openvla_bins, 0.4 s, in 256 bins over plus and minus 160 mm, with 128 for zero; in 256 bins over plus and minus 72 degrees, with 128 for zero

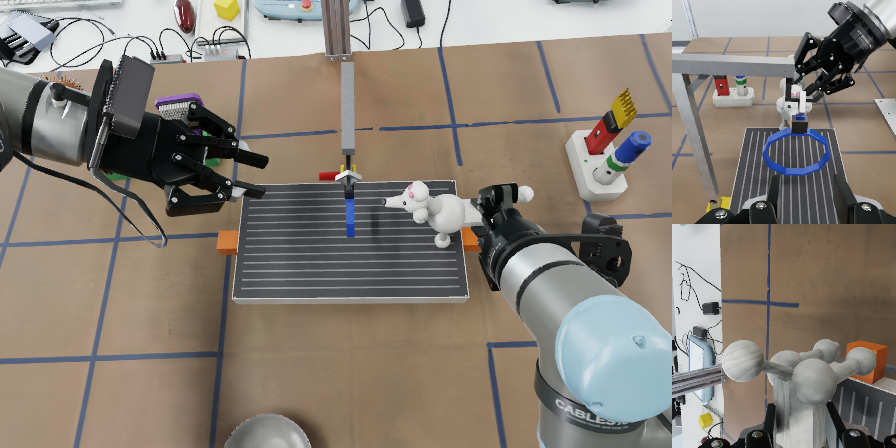R 197 -11 589, -2 -35 94, 10 93 35, 36. L -94 -57 511, 89 21 40, -2 91 -42, 40. Camera 813, -6 -41 -91

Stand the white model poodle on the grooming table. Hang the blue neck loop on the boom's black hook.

121 129 130 128 129 127 0 128 128 128 128 128 128 117
